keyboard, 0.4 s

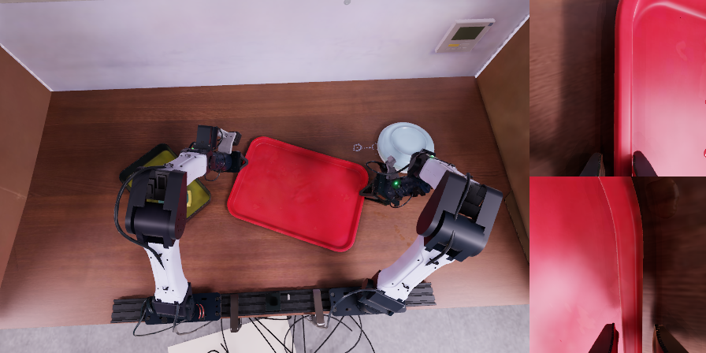R 317 887 292, -56 82 9, 78 56 -28, 15. L -73 890 406, 59 75 30, 80 -53 -27, 14. Camera 908, 0 93 37, 100 0 0

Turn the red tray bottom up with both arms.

R> a2 f1 x15 L> d2 f1 w1 x14
